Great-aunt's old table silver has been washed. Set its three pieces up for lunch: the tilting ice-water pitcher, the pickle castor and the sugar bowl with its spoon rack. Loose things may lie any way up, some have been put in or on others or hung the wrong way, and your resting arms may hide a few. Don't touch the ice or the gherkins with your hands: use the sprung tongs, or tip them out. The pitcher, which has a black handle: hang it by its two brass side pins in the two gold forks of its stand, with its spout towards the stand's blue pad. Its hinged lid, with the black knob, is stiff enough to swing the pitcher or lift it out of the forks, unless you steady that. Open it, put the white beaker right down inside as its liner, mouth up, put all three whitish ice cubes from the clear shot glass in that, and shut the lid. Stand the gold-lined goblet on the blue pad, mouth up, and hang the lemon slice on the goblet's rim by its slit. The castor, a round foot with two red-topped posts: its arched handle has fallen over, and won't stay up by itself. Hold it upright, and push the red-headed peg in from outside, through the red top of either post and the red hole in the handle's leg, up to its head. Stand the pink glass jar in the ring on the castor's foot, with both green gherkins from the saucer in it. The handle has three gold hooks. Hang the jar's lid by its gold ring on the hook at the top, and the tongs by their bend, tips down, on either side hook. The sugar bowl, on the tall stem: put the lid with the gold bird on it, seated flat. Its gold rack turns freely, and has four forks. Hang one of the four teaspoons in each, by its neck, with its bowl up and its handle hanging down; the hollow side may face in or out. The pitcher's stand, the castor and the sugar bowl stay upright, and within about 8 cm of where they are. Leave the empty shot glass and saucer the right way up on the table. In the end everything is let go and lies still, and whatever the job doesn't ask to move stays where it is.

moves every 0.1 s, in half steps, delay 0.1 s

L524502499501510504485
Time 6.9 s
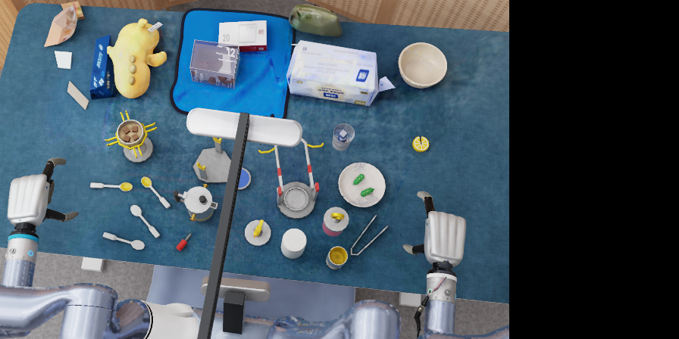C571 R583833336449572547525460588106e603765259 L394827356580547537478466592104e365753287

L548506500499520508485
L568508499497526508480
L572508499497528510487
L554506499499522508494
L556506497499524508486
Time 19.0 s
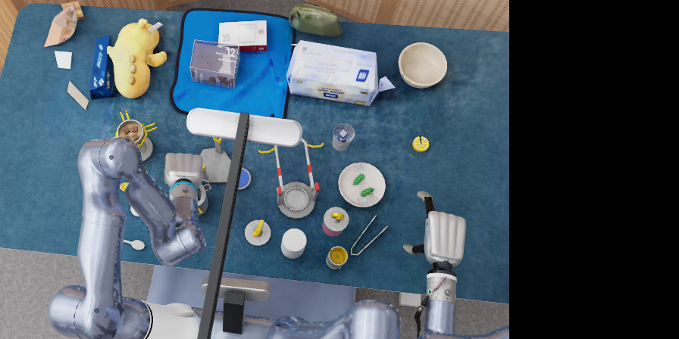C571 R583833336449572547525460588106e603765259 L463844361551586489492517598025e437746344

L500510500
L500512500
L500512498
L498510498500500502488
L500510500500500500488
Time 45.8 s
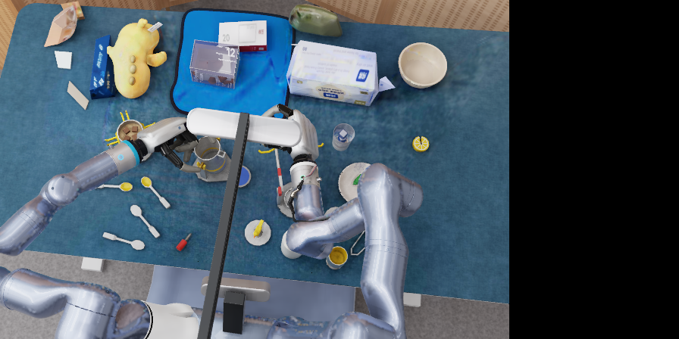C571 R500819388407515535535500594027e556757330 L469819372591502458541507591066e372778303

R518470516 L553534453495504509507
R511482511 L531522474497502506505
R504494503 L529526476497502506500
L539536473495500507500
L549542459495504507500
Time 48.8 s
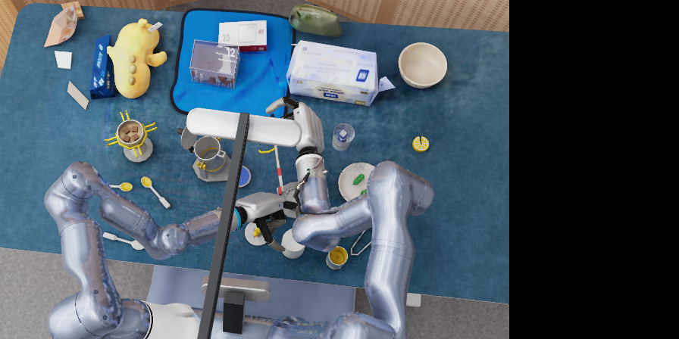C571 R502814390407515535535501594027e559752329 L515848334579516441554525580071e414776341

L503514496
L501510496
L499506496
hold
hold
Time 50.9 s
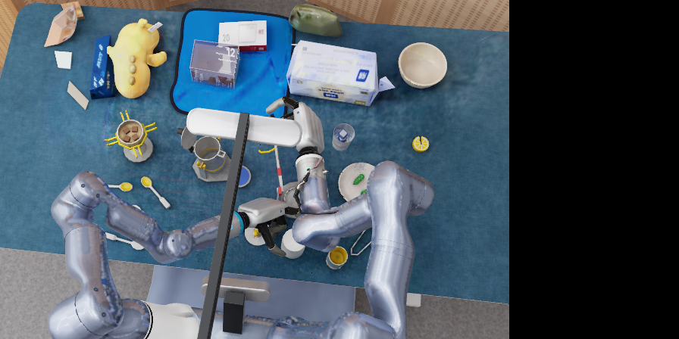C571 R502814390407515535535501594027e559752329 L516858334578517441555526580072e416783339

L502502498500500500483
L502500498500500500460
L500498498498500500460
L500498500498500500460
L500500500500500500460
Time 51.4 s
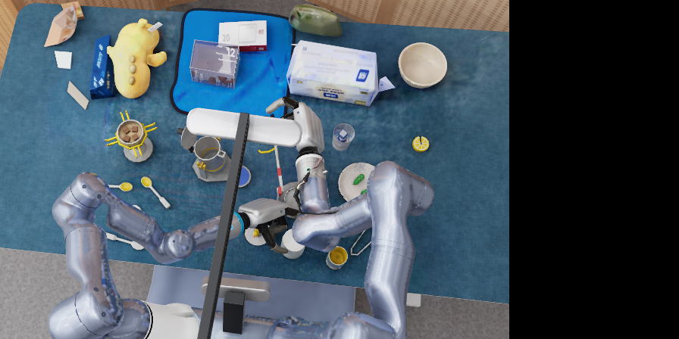C571 R502814390407515535535501594027e559752329 L516858334579517441555526580057e416783339

L502500500500500500460
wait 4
L496476502496498499490
L493452505493496495490
L483444510482490488490
L473452513474486483490
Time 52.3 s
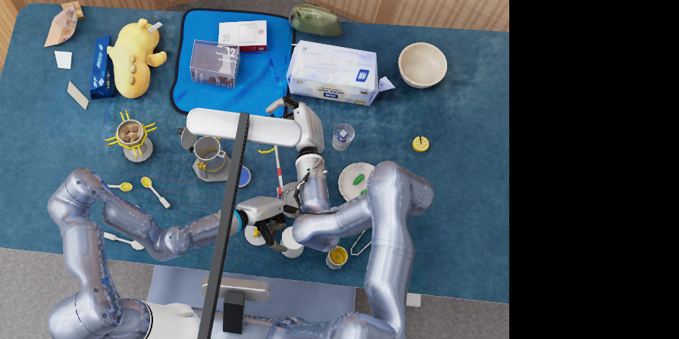C571 R502814390407515535535501594027e559752329 L515852334580512442554528580057e413780339

L468460518469484482490
L470462514469486482490
L470466516471486481490
L472470516471486481490
L476476521469486482490
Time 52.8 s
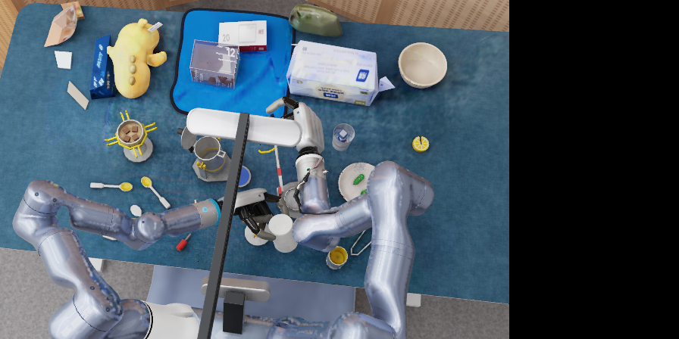C571 R502814390407515535535501594027e559752329 L508843338587484454548542577057e397779333

L479478523469484482490
L481482525471484481490
L485484526471486481490
L487486528469486482490
L489486528469484482490
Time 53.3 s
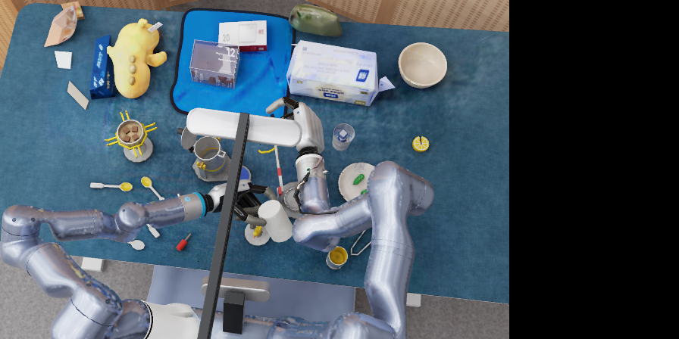C571 R502814390407515535535501594027e559752329 L503839345588460474545554571057e388784323

L491488527469484480490
L492490529469484480490
L492492531469484480490
L494492531469486480490
L496492531469486482490
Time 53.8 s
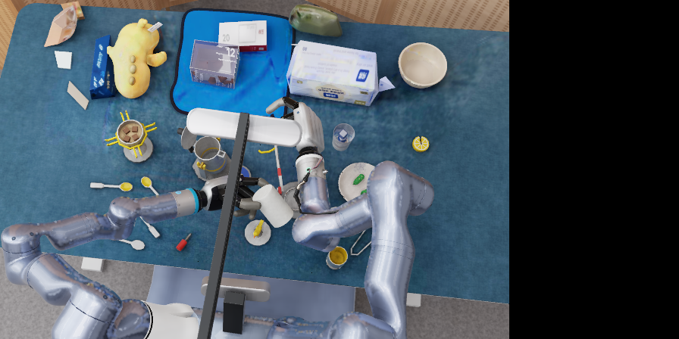C571 R502814390407515535535501594027e559752329 L500837353582442500546565560057e387791316

L496492533469484482490
L496494533469484480490
L496496535469484480490
L496496533469484480490
L496496533469484482490
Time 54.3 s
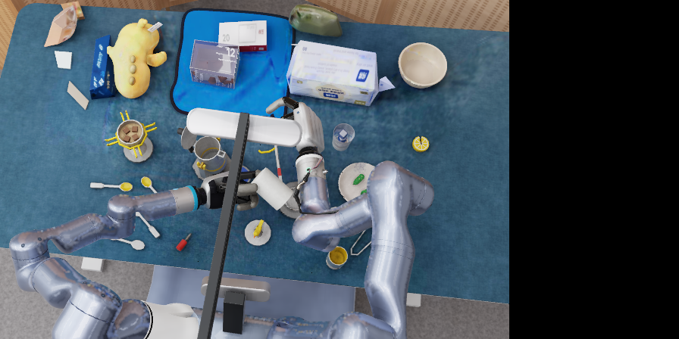C571 R502814390407515535535501594027e559752329 L499836361569433528550572548057e389797314

L496496533469486482490
L496496533469486482490
L498494531469484480490
L498496531471484479490
R504502498502492504516 L496498531471484481490
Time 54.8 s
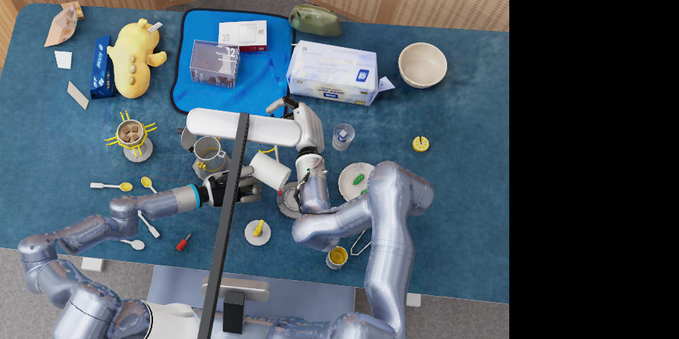C571 R502814390407515535535501594027e559752329 L498836369552435555556575535057e392800313

R507502495505484507516 L494498533469484482490
R515508494507478509523 L496498531469486482490
R515508492509472511517 L498498529469486482490
R517510492509470511523 L497498527471484479490
R519510492511472511517 L497500525471484481490
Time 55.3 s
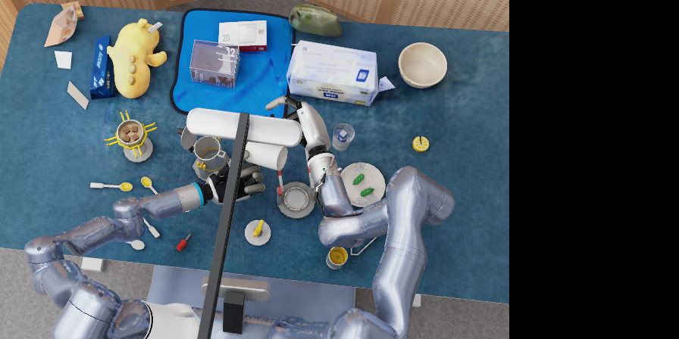C571 R504815389402504517517497598055e568755326 L496835377533447578565573522057e395802313

R517510492511472511515 L493502525469484482490
R515514492509474509509 L493502523472486483490
R509512495504484503506 L498500512482492488490
R506514497502492500500 L499500510487492492490
R502512498502494502500 L498500512485492490490
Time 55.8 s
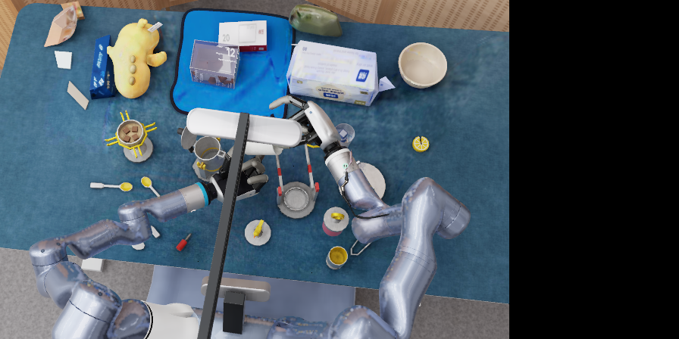C571 R507816387400495498499491600069e575760322 L495836383517462591572568515057e396804312

R504516498502496502500 L498500512482492488490
R502512498 L499498508491496493490
R500510500 L501498508491494493490
R500512500500498500500 L497498510487492492490
R500512498 L499498508489494493490
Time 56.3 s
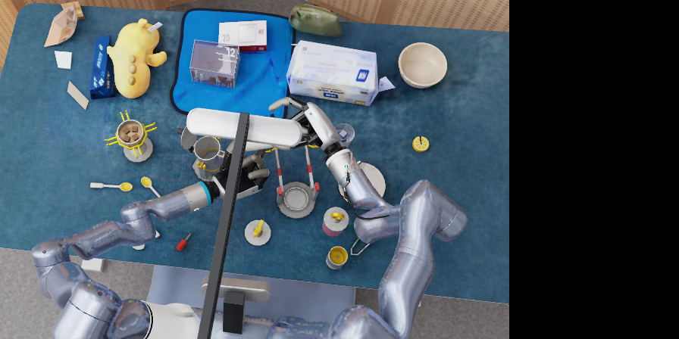C571 R507819387400494495496490599069e575763322 L495837385509472596576564511057e397805312

R502508498 L499498504496498497490
hold
hold
hold
hold
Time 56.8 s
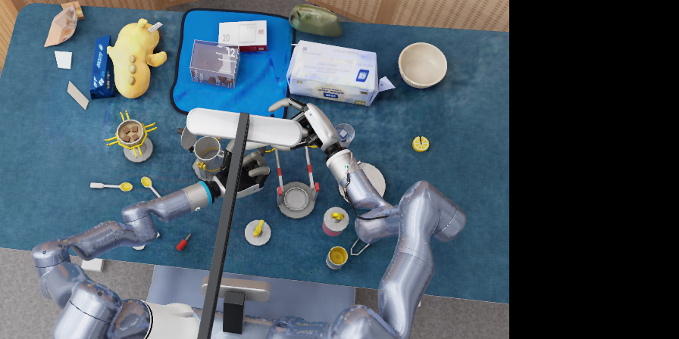C571 R507820387400494495495490599069e574765322 L494837386507475597577563510056e397805311

R500514500500498502500
R498524502
R498528502
R498522502
R500520502
R500518502
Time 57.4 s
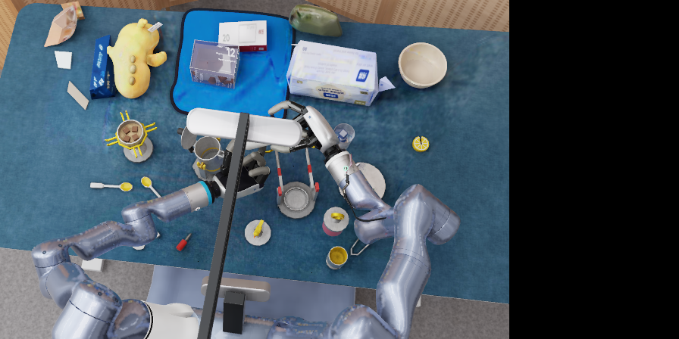C571 R507825388400493494495490599069e573769322 L494837386507475597577563510056e397805311

R500516502
R500514500
R500514500
R500514500
R498508500502500500484
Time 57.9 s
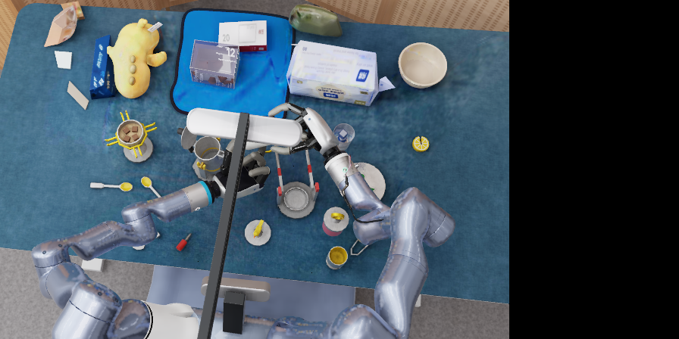C571 R507828388400493494495490599069e572773321 L494837386507475597577563510056e397805311

R498502500502500500484
R500500500500500500460
R500500502500500500460
R500500502500500500460
R500500502500500500460
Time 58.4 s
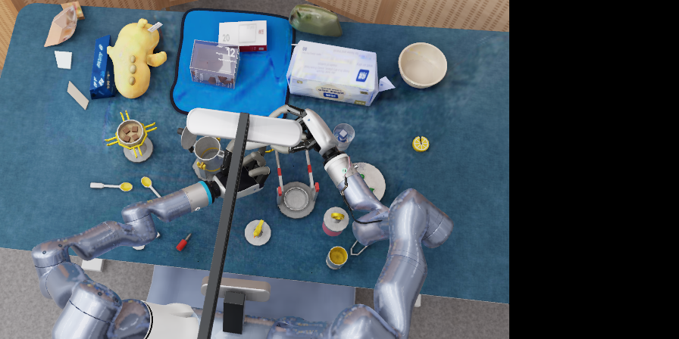C571 R507829388400493494495489599055e572774321 L494837386507475597577563510056e397805312

R500500502500500500460
hold
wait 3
L500500500500500500514
L500500500500500500510
L500500500500500500509
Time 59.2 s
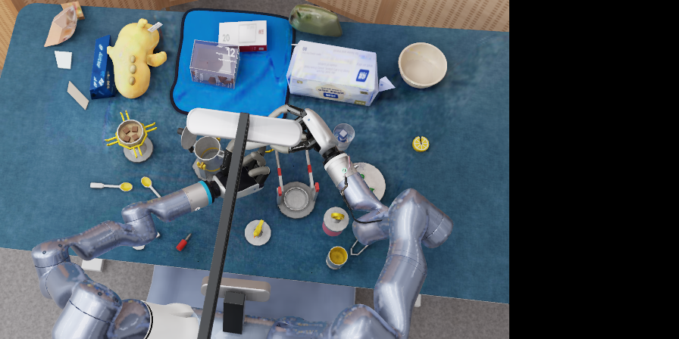C571 R507829388400493494494489599055e572774321 L494837386507475597577563510057e397805312

hold
hold
hold
L500500500500500500520
L500500498500500500520
L500502498500500500512
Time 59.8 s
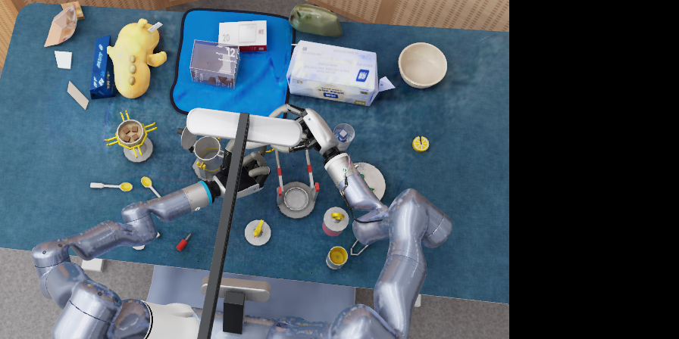C571 R507829389400493494495489599055e572774321 L494836386507475597577562510066e397805312

R498498496 L500502500500500500505
R498498496
hold
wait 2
L505498475
L510496448
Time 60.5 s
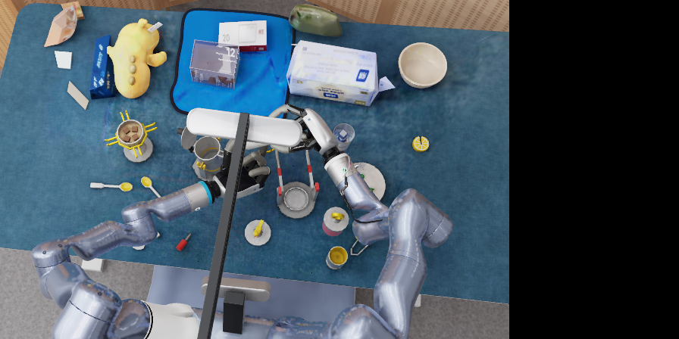C571 R507829388400493494495489599055e572774321 L494836385507475597577562511071e397805310

L494490436
L472488439
L471492459
R480494501501504492490 L459490475
R458486499504508481490 L441482481
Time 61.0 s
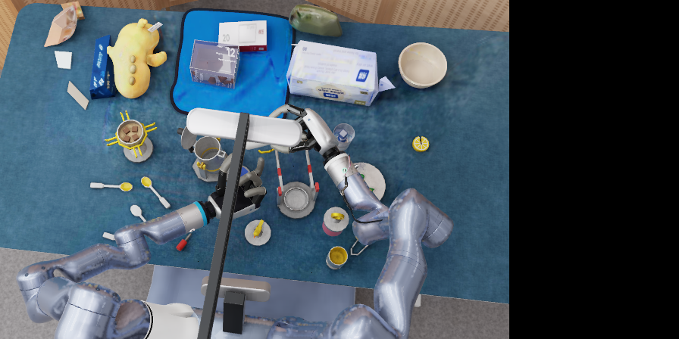C571 R507829388400495495495489599055e571773322 L491833373507475597578562510071e390805300

R460480499501506490490 L450488488
R454478500500508488490 L458490487
R442478501503512477490 L454486486
R441474495502508486490 L458490489
R447482495500506482490 L460488489
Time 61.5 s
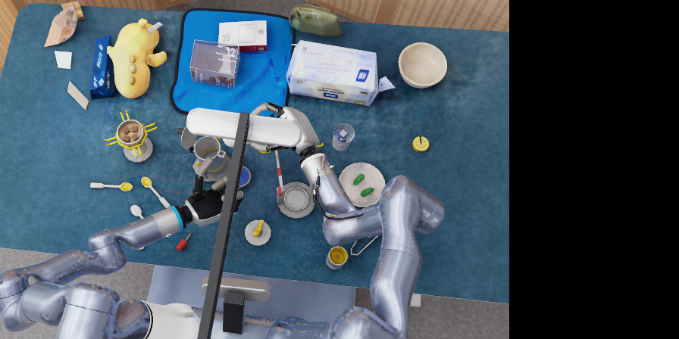C571 R495825388401513502500486599055e565765326 L478830370507475597577563511071e381798296

R443486495498506470490 L456484487
R430482489498502468490 L452488488
R438488488496502468490e436454516 L456488487
R448496486494498467490e441452510 L462488489
R450494486492496469490 L465488490
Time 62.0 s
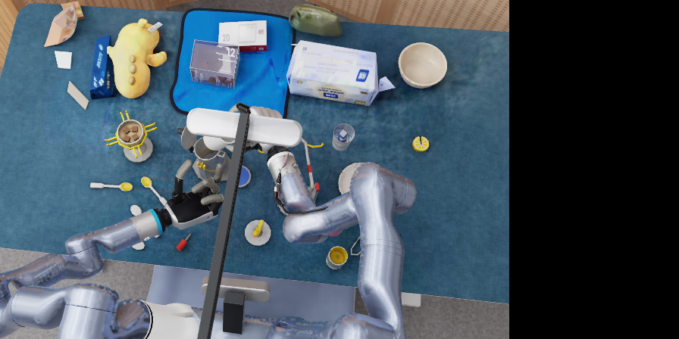C571 R481824386409542505499487599055e551755331 L467826367507475597577563511071e375791292

R457496491492492467490 L468490490
R457496495492488467490 L470492490
R466494504492486469490 L475492491
R469492506490484471490 L477492493
R475490511489482473490 L479492493
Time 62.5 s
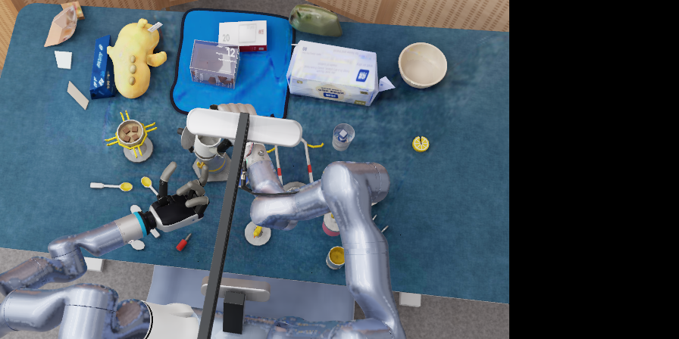C571 R472823385427568493486496599055e538740330 L460824365507475597577563511071e371785289

R479490513489480475490 L481494494
R489492509494488485490 L488496498
R489496507495490489490 L490498497
R491502507494488483490 L488498498
R487498510494488485490 L488498498
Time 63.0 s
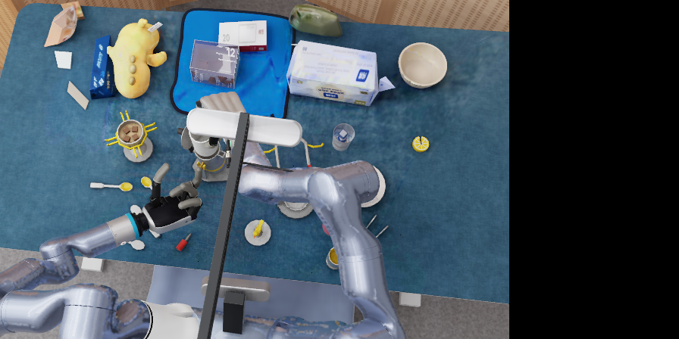C571 R469823387444580478473507596055e531731326 L457823364507475597578562510071e370783288

R491502505495494493490 L492498499
R496510502498498496490 L496500501
R498514498
R498508498
hold
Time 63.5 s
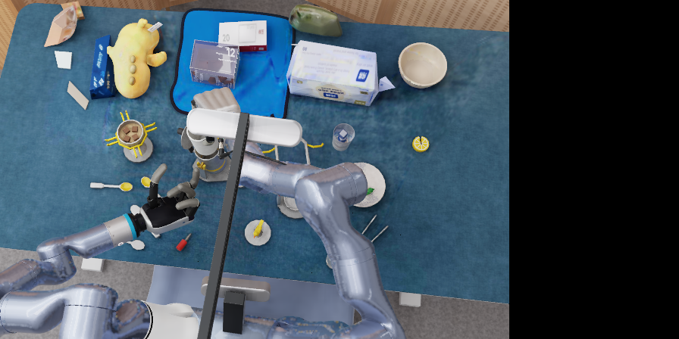C571 R467824388450583474469511595055e527730325 L456823364507475597577562510071e370782287

hold
hold
R500508498498500500490
R500516498496500501490
R502520498
R504520498
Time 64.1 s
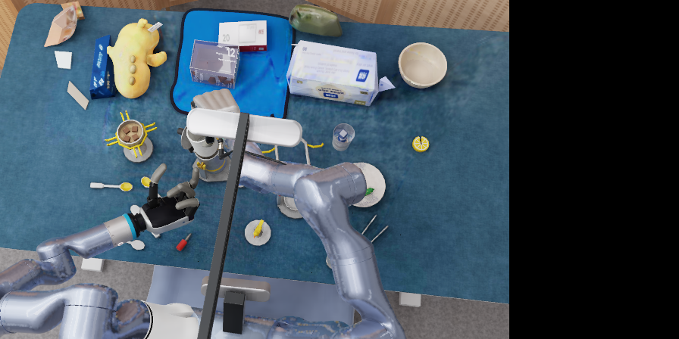C571 R467825388450582473469512594055e527731325 L455823364507475597578562510071e370782287

R502520498
R500520498
R502526498
R502530498
R503534496
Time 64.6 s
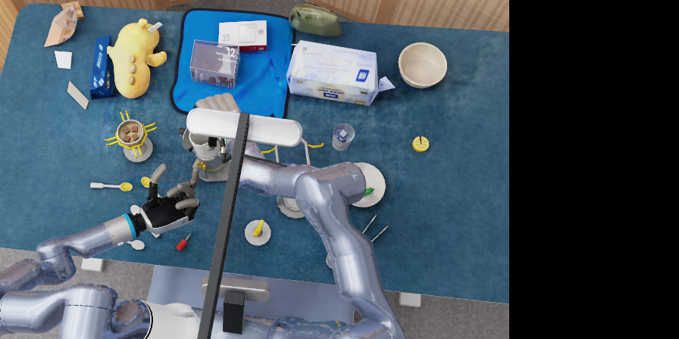C571 R468831387450582473469512594055e527736327 L455823364507475597578562510071e370782287

R503536496
R504534498
R504528498
R502516498
R500514498
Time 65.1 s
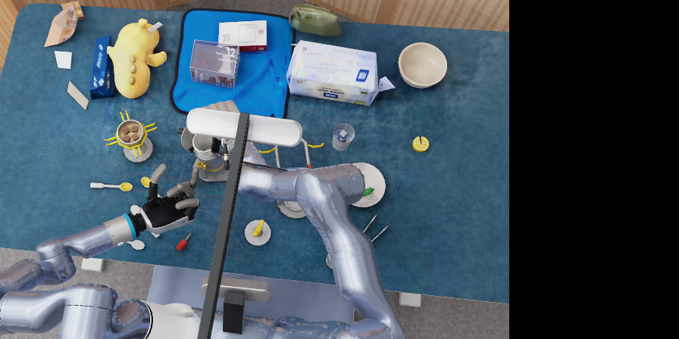C571 R469839387450582473469512594055e528742329 L455823364507475597578562510071e370782287

R500514498
R502516498
R500514498
R500514498
R500512498
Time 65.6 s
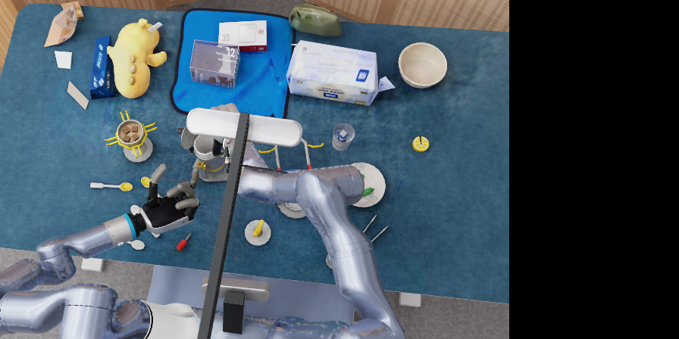C571 R470842387450582473469512594055e528745330 L455823364507475597578562510071e370782287

R500506500498500502514
R498502500498500502510
R498500500500500502509
hold
hold
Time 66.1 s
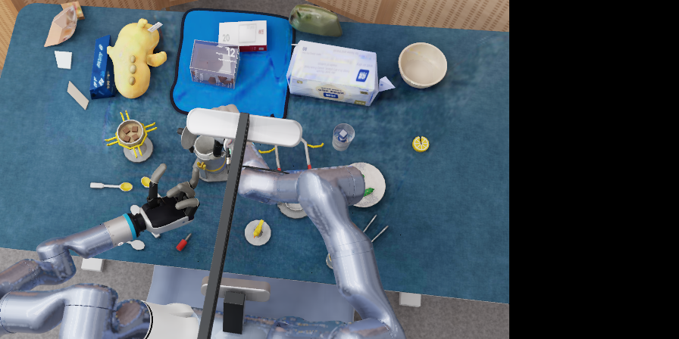C571 R470843387449582473469512594055e529746330 L455823364507475597578562510071e370782287

hold
R500500498500500500520
R500500498500500500520
R500500498500500500512
R500500500500500500505
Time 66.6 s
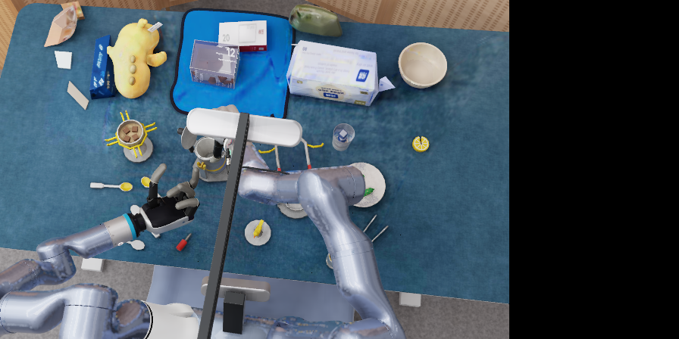C571 R470843387449582473469512594069e530746330 L455823364507475597578562510072e370782287

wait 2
R513480504 L486500502
R524460511 L472500504
R549458518500506502500 L468500504
R565470516499510504500 L476498503
R558482511499510504500 L484498502
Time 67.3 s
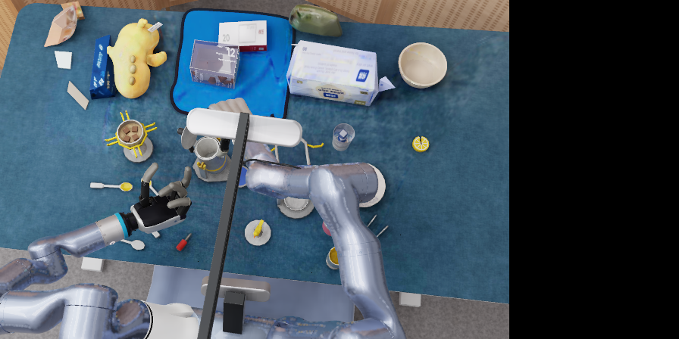C571 R476837388447581474471512595070e535741330 L450823364507475597577562510072e369780287

R558496509501512506496 L486500502
R563510504499514510500 L484500502
R575518505499518510500 L484500502
R573514507501516510500 L486498502
R571514507501516510500 L488498502
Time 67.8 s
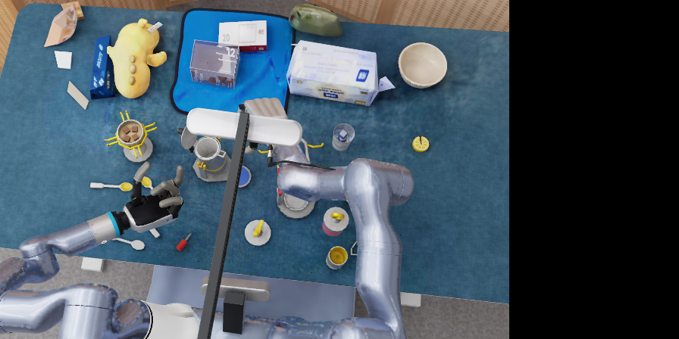C571 R492838390438576480482511598070e550743330 L446823365507475597577562510072e368779287

R572514511502516512500 L488500502
R572514511503512512500 L490500501
R574514513505512511500 L490500501
R572512515505512511500 L490500501
R570510515505510511500 L494500501
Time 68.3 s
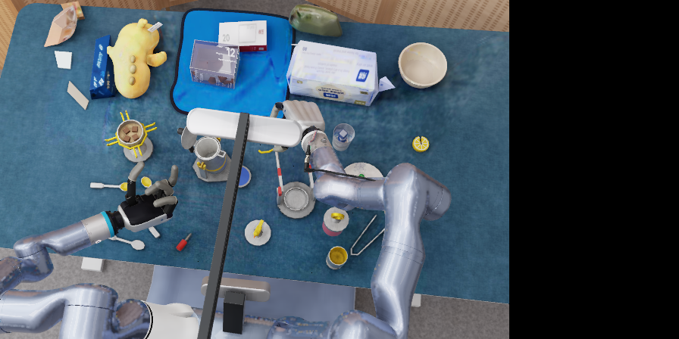C571 R510842393428569490494508600070e566751326 L443823365507475597578562510072e368778287

R573510517505510511500
R570510515505510509500
R570510515505510511500
R568512514506510513500
R556514509505508507500
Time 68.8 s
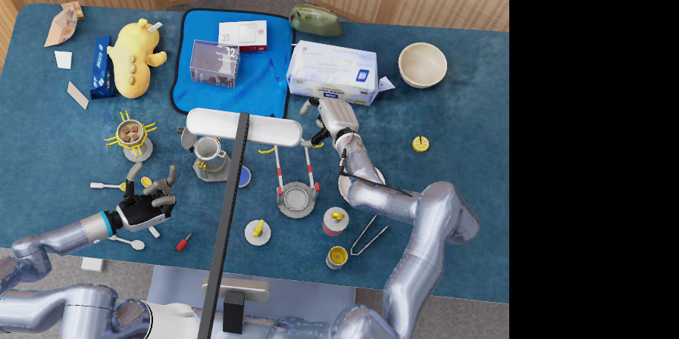C571 R528844397420560501503503600070e580760318 L443823365507475597577562510072e368778287

R553514507505508509500
R557514507506510517500e538556451
R569522503504514518500e535562445
R559522501504514518500
R548522498504512518500
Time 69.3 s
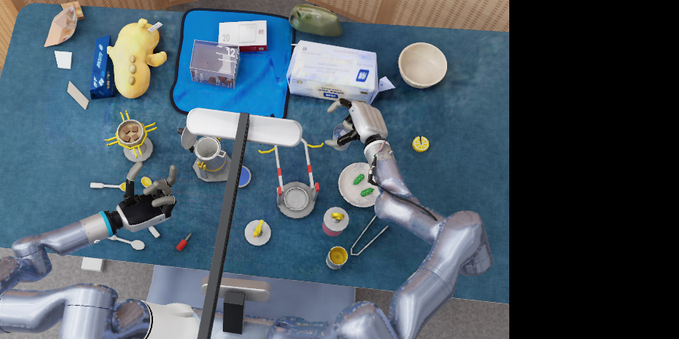C571 R543847399413548512513499599070e589772308 L443823365507475597578562510072e368778287

R546524494504512516500
R541524491504512516500
R535520492504512516500
R529522492504512514500
R525520493504512514500
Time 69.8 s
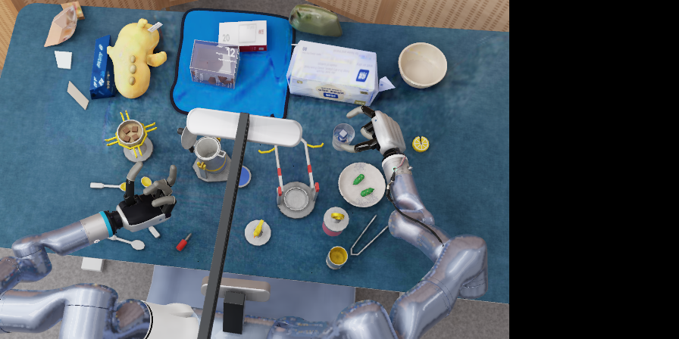C571 R553852397408533523524499597070e590782300 L443823365507475597578562510072e368778287

R515514494503506508500
R511514495503504506500
R512516497503506508500
R509518493501504506500
R505514495501504506500
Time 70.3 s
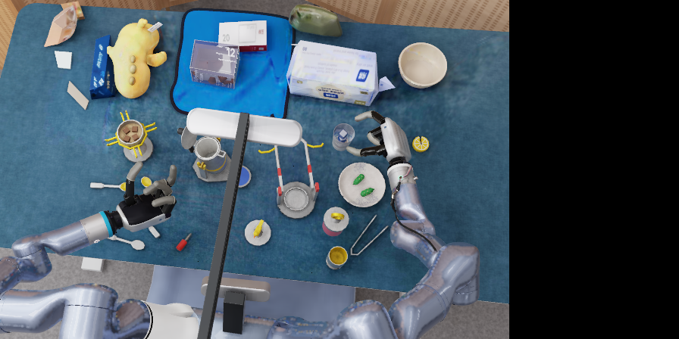C571 R557856396408523530531499595070e588788298 L443823365507475597578562510072e368778287

R504514498501504506500
R504518498501504506500
R500516498
R494516501500502502500
R492510501
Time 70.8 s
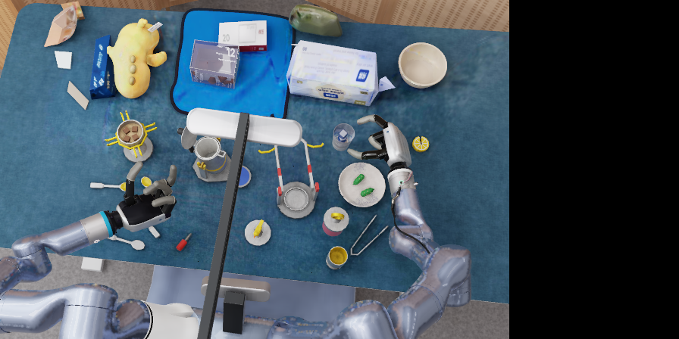C571 R558859396408518534535500594070e586792297 L443823365507475597578562510072e368778287

R494506501
hold
hold
R494500499
R496500499
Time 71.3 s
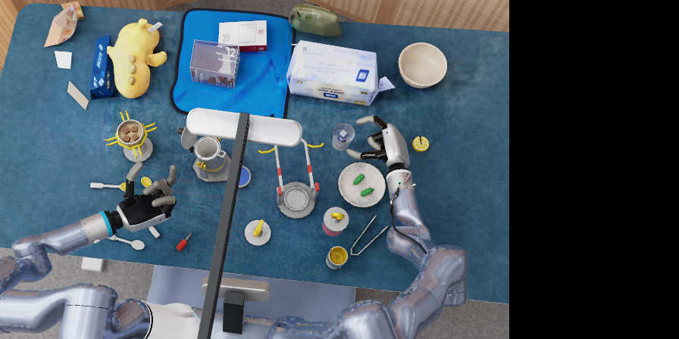C571 R558860396408518535535500594070e584793298 L443823365507475597578562510072e368778287

hold
hold
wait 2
R494506503
R486512504
R482514504
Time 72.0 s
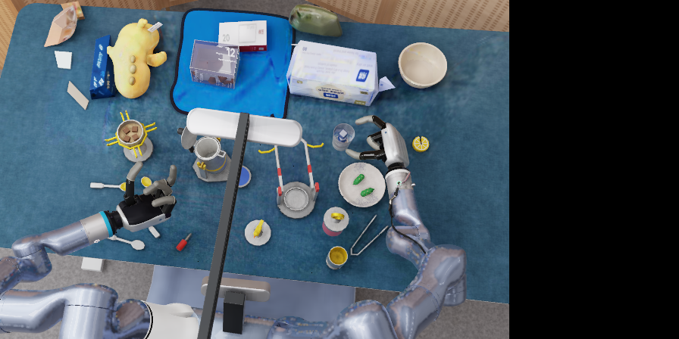C571 R557860396408518534535500594070e584793298 L443823365507475597578562510072e368778287

R484514504
R487512506
R486510504
R488508502
R490508503
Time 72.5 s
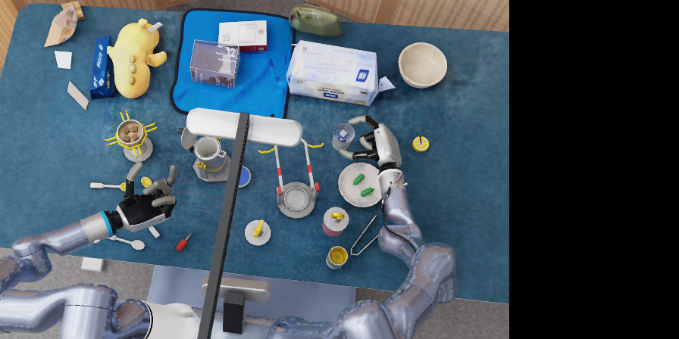C571 R554863398408518534535500594070e580796299 L443823365507475597578562510072e368778287

R488508503
R490506503
R494504503500498502480
R498500502500500502480
R498502500500500498460
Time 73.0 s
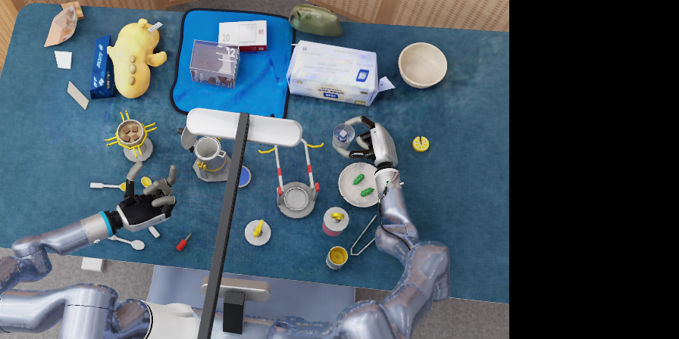C571 R552864398407517534534500594054e578797300 L443823365507475597578562510072e368778287

R498500500500500500460
R504500499500500500463
R502500500500500500463
R500500500500500500463
hold
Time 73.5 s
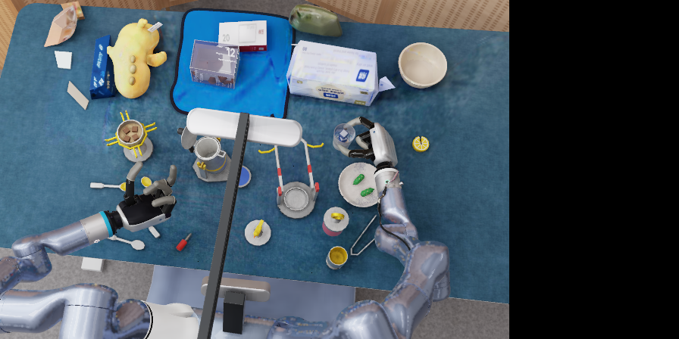C571 R552865398407518533534500594043e579797300 L443823365507475597578562510072e368778287

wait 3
R500486500
R500470500
R489444507502500500490
R477428513504498498490
R450414520506492497490
R435412526505488491490
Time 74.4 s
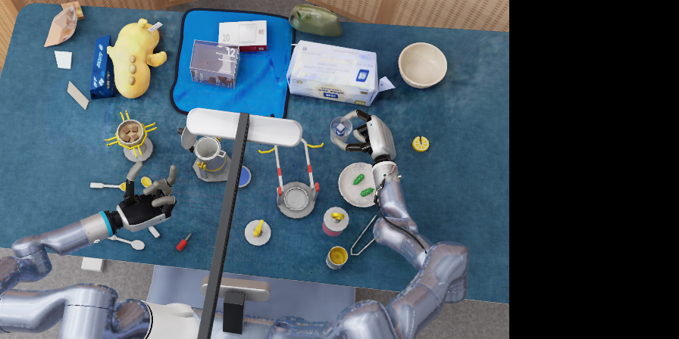C571 R548854399407521531532498595043e584791300 L443823365507475597578562510072e368778287

R415414529507484489490
R407418528507484491490
R413444515507484491490
R424464506507486491490
R430478501505486489490
